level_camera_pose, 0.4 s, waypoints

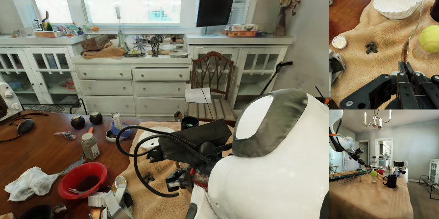R 40 359 280, -27 70 67, 93 -1 38, 5. Camera 511, -1 51 86, 100 1 0
R510590320473570567593499538005

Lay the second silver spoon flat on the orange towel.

R509610313466569564581486557000
